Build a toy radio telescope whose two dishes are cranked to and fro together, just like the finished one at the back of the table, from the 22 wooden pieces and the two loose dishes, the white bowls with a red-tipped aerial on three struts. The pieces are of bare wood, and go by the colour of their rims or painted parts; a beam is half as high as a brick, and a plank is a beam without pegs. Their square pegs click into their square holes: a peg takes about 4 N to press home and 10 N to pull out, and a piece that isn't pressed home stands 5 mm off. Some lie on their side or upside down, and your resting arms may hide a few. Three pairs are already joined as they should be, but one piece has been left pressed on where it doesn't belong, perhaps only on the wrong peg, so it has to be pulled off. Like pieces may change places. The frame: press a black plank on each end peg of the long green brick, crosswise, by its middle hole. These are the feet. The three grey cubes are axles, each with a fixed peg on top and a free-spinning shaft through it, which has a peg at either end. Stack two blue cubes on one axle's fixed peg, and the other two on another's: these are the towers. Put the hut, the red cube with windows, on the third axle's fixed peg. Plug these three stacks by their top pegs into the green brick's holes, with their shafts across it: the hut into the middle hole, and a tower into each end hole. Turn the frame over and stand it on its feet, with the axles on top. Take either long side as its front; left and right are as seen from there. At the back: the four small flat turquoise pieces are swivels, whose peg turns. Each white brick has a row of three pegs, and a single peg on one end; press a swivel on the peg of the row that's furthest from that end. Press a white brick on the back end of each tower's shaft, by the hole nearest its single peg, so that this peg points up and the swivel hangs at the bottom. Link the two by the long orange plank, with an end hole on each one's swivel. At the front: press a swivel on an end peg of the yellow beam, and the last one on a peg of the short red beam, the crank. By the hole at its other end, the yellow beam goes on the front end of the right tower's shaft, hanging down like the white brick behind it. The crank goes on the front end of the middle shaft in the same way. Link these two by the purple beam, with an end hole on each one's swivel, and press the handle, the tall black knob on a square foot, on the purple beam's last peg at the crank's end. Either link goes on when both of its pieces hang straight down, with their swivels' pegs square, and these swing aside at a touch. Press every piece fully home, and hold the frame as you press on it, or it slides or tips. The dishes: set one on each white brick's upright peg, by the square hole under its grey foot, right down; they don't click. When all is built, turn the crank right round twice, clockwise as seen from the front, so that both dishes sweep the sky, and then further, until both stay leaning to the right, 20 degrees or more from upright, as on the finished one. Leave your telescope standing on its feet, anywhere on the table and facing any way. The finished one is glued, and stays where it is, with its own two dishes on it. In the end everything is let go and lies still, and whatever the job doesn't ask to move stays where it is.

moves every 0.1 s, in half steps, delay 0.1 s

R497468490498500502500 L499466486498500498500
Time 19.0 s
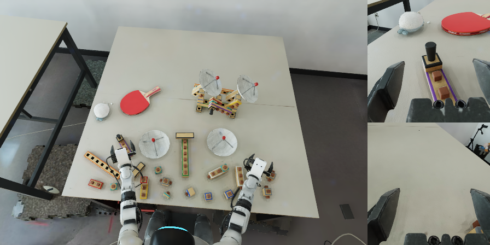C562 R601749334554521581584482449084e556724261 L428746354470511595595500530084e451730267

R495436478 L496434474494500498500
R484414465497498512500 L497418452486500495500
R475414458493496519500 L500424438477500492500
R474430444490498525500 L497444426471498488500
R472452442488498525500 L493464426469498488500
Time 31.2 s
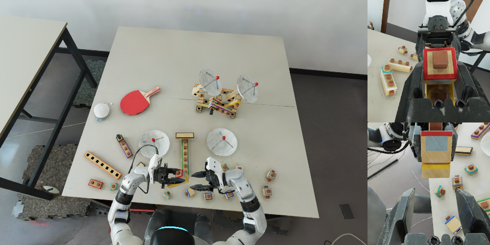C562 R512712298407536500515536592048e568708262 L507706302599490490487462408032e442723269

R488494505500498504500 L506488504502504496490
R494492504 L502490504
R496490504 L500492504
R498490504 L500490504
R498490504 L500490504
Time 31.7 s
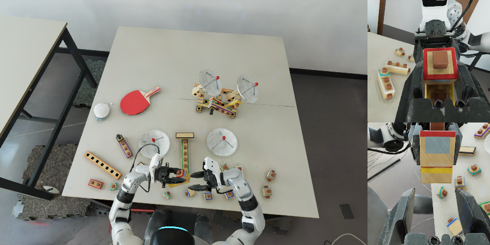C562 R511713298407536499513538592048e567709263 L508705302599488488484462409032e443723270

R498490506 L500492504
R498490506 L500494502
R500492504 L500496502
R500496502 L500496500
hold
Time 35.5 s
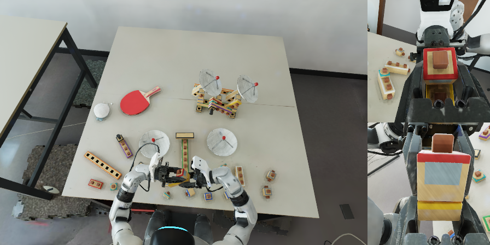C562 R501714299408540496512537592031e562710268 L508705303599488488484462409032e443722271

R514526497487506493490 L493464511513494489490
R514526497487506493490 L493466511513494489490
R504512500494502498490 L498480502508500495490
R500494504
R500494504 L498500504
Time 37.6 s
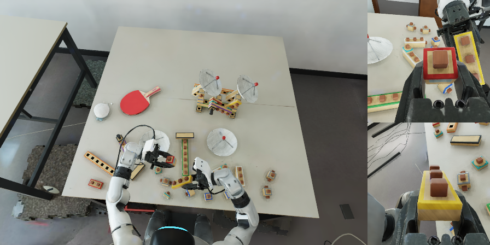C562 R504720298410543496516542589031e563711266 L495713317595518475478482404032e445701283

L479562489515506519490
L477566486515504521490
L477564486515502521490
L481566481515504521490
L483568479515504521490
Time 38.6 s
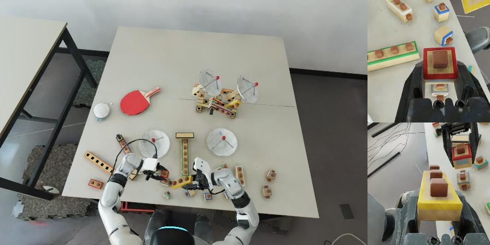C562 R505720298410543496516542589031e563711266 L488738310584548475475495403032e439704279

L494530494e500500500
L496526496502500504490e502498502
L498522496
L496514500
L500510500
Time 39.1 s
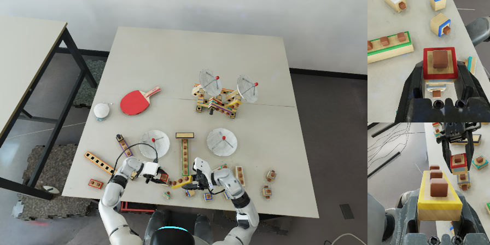C562 R505720298410543496516542589031e563711266 L487744308582551475473496404032e439706279

L500512502
L500512504
L498512504
L498510502
L498510500
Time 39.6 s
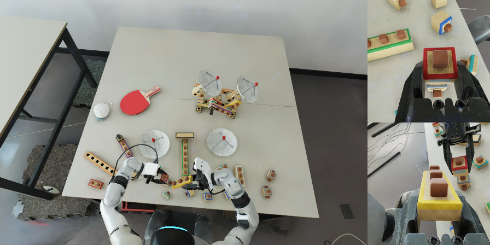C562 R505720298410543496516542589031e563711266 L487746309583551475474496404032e440707279

L498506500
L500504500
hold
hold
hold
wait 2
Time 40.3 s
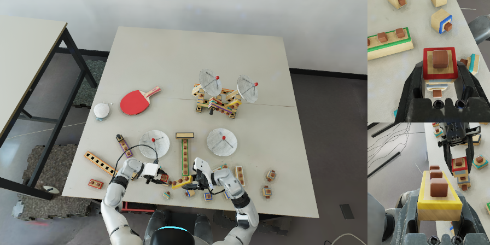C562 R505720298410543496516542589031e563711266 L487747309583550475474496404032e440707279

hold
hold
hold
L500502502502498504490
L500504502504496506490
L500508500504498506490
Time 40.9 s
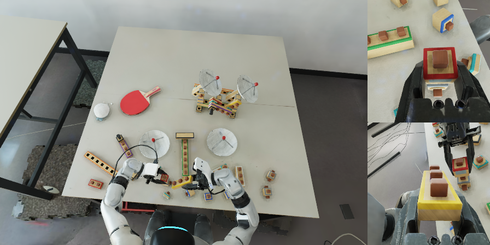C562 R505720298410543496516542589031e563711266 L487747309583551477475496403032e440708279

L500508500
L500510502
L500510502
L498512502
L498512500
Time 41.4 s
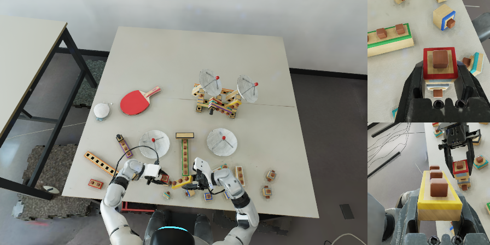C562 R505720298410543496516542589031e563711266 L487749309582552478476497403032e440708279

L498508500
L498504500
hold
hold
hold
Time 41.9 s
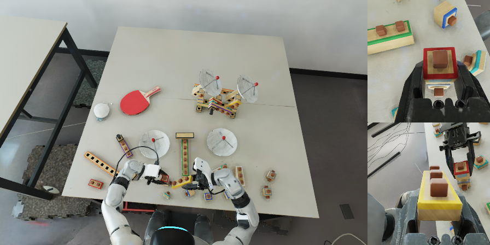C562 R505720298410543496516542589031e563711266 L487750309582553478476497403032e441709279

hold
L500500498
L500502498
L500504500
L498504502
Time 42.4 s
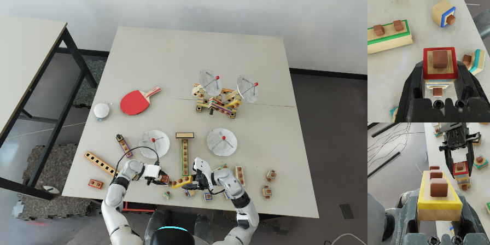C562 R505720298410543496516542589031e563711266 L487751309582553478475497403032e441709279

L500504502
hold
hold
hold
hold
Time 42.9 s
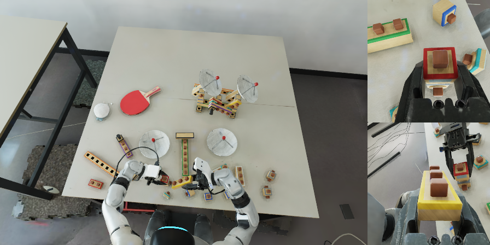C562 R505720298410543496516542589031e563711266 L487751309582553478476497403032e441709279

hold
L502502500
L500504500
L500504502
L500504500
L500504500
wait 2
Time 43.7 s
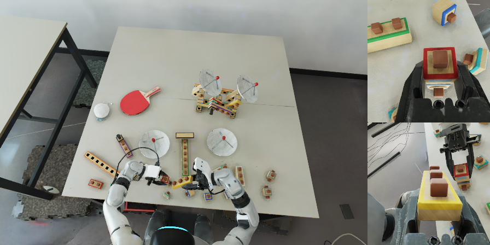C562 R505720298410543496516542589031e563711266 L487752309582553478476497403032e442710279

hold
hold
R498496500 L498506500
R498492500502498502490 L498512498
R498494500 L498510498
R496492500 L498512498498498502490
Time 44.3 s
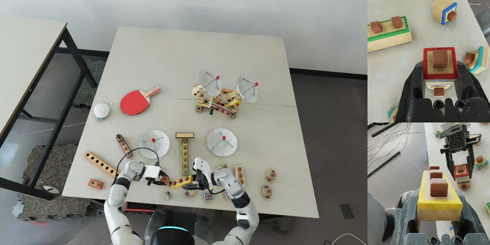C562 R504720298410543495516542589031e563711266 L487753309582553478475498403032e443711279

R496488500504498504490 L496518496
R496490500 L496518496
R496492500 L496514496
R498494500 L496508496
R498494500 L496508496
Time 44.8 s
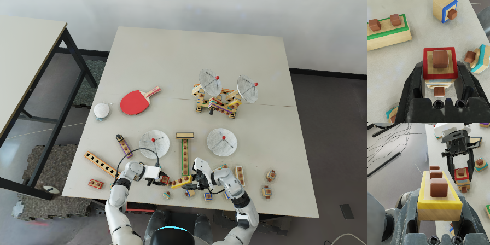C562 R504719298410543495515541590031e563711266 L487754309582552478475499403032e443712279

R498496500 L496508496
R498496500 L496510498
L496508498
L498508496
L498506496
L498506496
L498506496
L498506498
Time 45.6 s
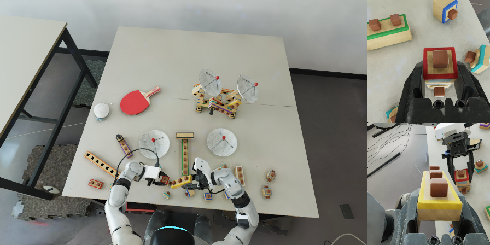C562 R504718298409542496514541590031e563711266 L487754309583552479476499403032e443712279

L498506498
L498506498
L498506498
L498506496
L498506496
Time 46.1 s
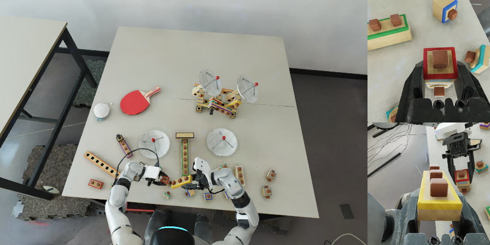C562 R504718298409542495514541590031e563710266 L487754309583552479476499403032e443712279

L498506496498500504520
L498506496498500504520
L498504498498502502517
L504492504
L502490506
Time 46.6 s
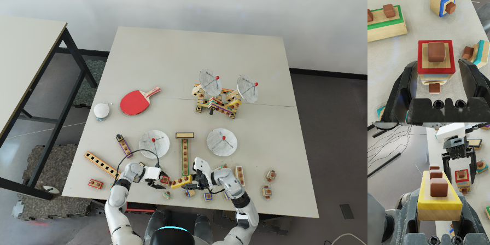C562 R504718298409542495514541590031e563710266 L486757307581555477476495403050e443712278

L504488506
L504492506
L490476507
L474460508502500498500
L461450517502492502500
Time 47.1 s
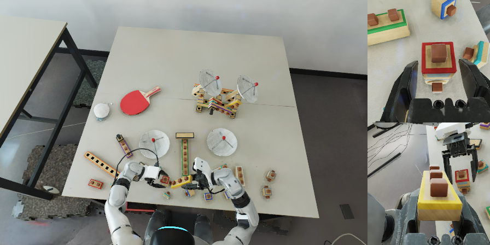C562 R504718298409542495514541590031e563710266 L485754309581554478476497403050e442711278

L455452523500484506500
L456462531499474510500
L458474535499468514500
L464490534499464516507
L468504530497464518507
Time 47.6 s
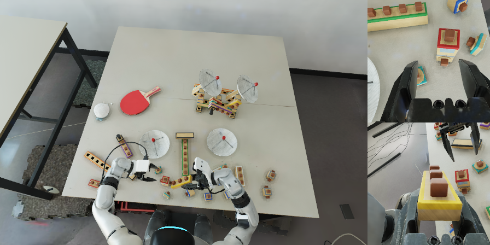C562 R504718298409542495514541590031e563710266 L475744315580560493493498400052e434702276

L472514528497464518500
L476516526497468518500
L479514521497476516500
L489516515499486510500
L493520509499490508500
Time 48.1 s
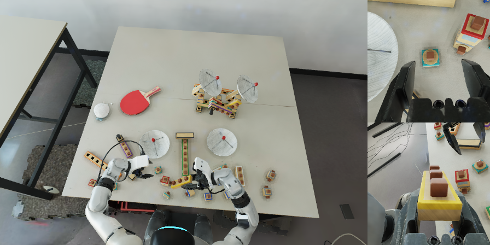C562 R504718298409542495514541590031e563710266 L470746321572568510516497401057e431698274

L496520506500494506500
L498524504498494506500
L500524504498496504500
L500524504498496504500
L496518504
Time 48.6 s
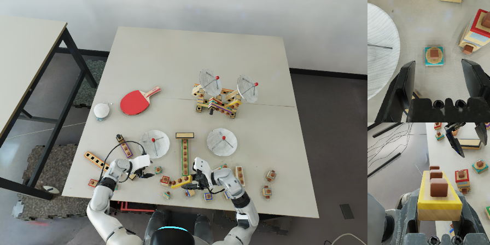C562 R504718298409542495514541590031e563710266 L470749323570570513520497402057e432699275

L496512502
L496508500
L496508498
L496508498
L496508498
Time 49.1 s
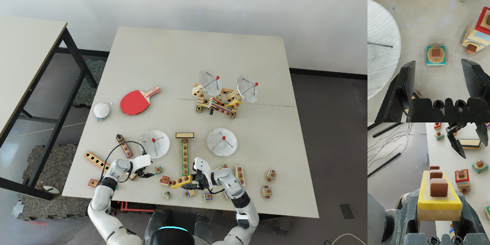C562 R504718298409542495514541590031e563710266 L470750323570570513521497402057e432700275

L498504500
hold
hold
hold
L508520501
L516534505
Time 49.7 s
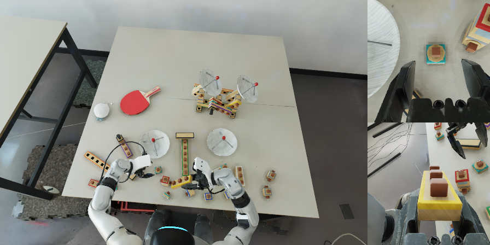C562 R504718298409542495514541590031e563710266 L470751323569571513521497402057e433700275

L516532505502502502500
L511524507
L508522505
L510522505
L504516506
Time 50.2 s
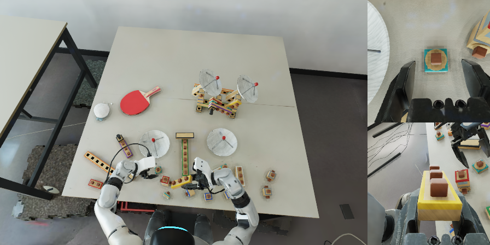C562 R504718298409542495514541590031e563710266 L474758324569571513520498402057e436705277

L502510504
L504510502
L506512502500502502500
L506514504
L504514502
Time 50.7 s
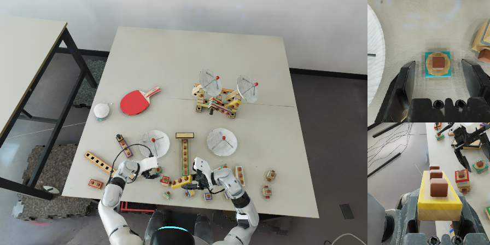C562 R504718298409542495514541590031e563710266 L475761324569572513520498402057e439707278

L502508500500500502460
L500502500500500500460
L500500500500502500460
L498500500500500500470
L498500498500500500470
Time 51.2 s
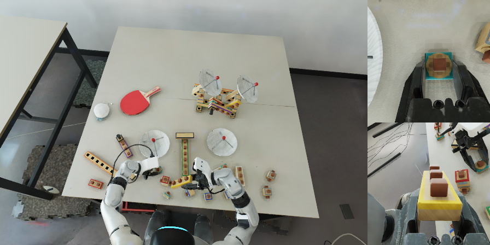C562 R504718298409542495514541590031e563710266 L476762325568572513520499402031e440708279

L500500498500500500470
hold
hold
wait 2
R482512503506496502490 L500470502498500498490
R462524507512492505490 L500442504
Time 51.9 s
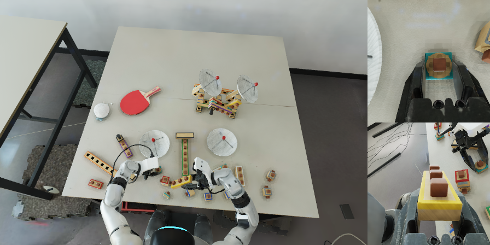C562 R504718298409541495514540590031e563711266 L476762325568572513520499402031e440707279

R457530509514492505490 L507418508497502492490
R464530508512494503490 L515416507497504486490
R468528508512494503490 L517414511497504484490
R480522505508496501490 L513438511497502486490
R480522505508496501490 L515436509497502484490
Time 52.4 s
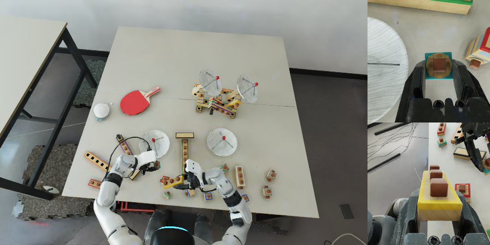C562 R495723299408538493506532594031e558715268 L476746327572569511519496402031e437700279

R476522504508494501490 L515426509497502480490
R468526504510492503490 L517408513496504476490
R480520503506496502490 L513434509497502482490
R478520503508496501490 L512434501497502478490
R474524504508494501490 L516424493496504472490
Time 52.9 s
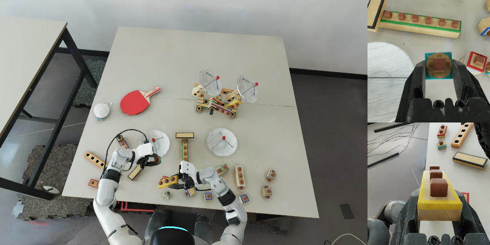C562 R490726300407536492502527596031e554717268 L478733328579561507516490402031e437695280

R468526504510492503490 L517408491496506468490
R480520503508494501490 L520412475496508464490
R488512501506496502490 L519416459493508462490
R496508500 L521432458496508466490
R496504498 L522450446496508466490
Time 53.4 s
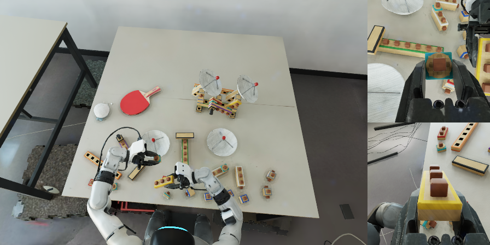C562 R485730301406534490498522598031e551719269 L479718323590543503511483402031e433692277

R498504498 L520462437496508466490
R498504496 L515464433496508468490
R500504496 L521468456500508476490
R500504496 L518482469503504482490
L516494473503502486490
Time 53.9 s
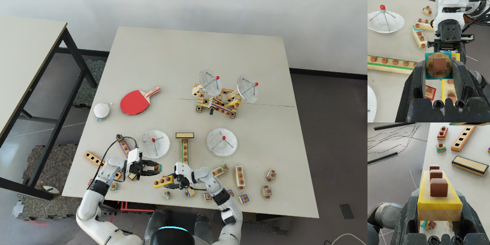C562 R485730301406534490498522598031e551719269 L481713312597526498504476403031e426692269

L514498471503502488490
L514494475503504488490
L511494479503502490490e493514488
L509494483503502490490e493514488
L507490491506502494490
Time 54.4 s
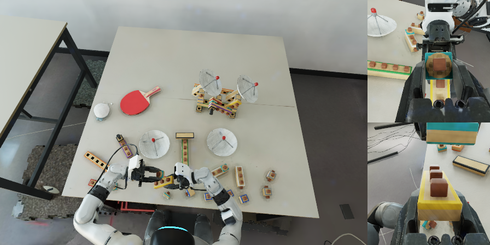C562 R485730300407534490497521598031e551719269 L483716306598519496501474403031e424694266

L508492497506502496490
L508496499
L508498499
L508500497
L508500497
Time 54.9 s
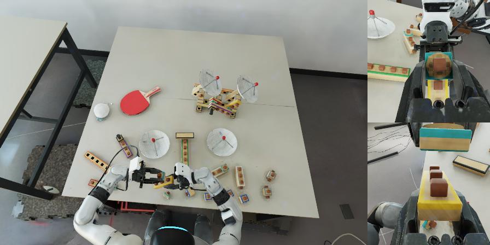C562 R485730300407534490497521598031e551719269 L484716305598518496501475403031e424696265

L510500497
L508498497
L506498498
L504496500
L502496500
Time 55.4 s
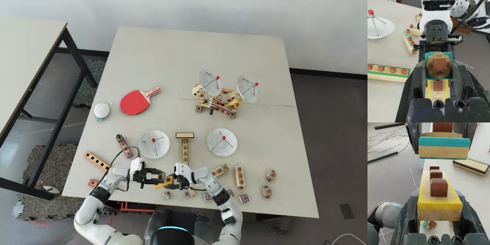C562 R485730300407534490497521598031e551719269 L485717305598517496501475403031e424696266

L502496500
L502496500
L502496500
L502496500
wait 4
L502500500502500504490
L506500498505502508490
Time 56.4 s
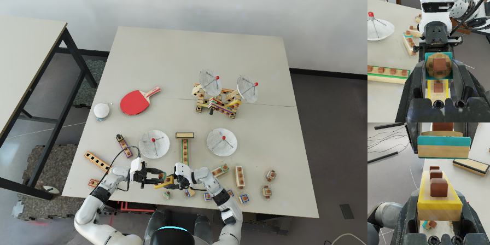C562 R485730300407534490497521598031e551719269 L485716305599517496500476403031e424696266

L508502497505502508490
L506506500
L504508500
L504510500
L506510500
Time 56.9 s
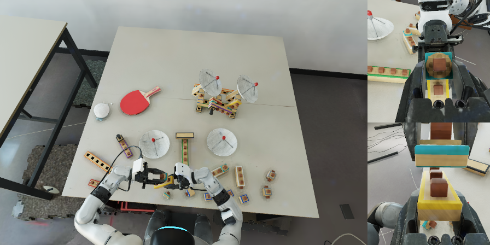C562 R485730300407534490497521598031e551719269 L487717304598520495500479402031e424696266

L506512500
L504510500
L500508498
L500504500
hold
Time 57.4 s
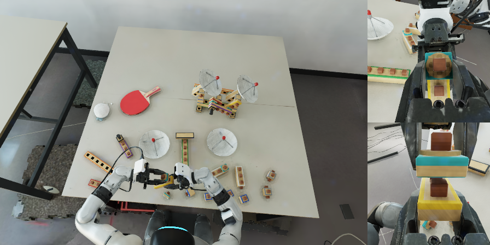C562 R485730300407534490497521598031e551719269 L488718304598520495500479402031e424697266

hold
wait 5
L502502500
L504504500
L506508498
L506508498
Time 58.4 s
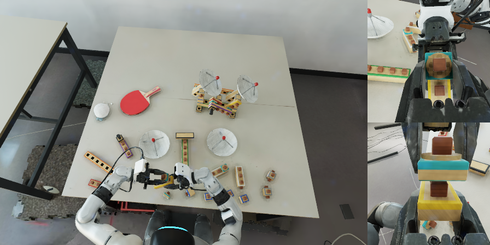C562 R485730300407534490497521598031e551719269 L488719304598520496500478402031e424697266

L506508496
L506508496
L504506496
L502506498
L500504498
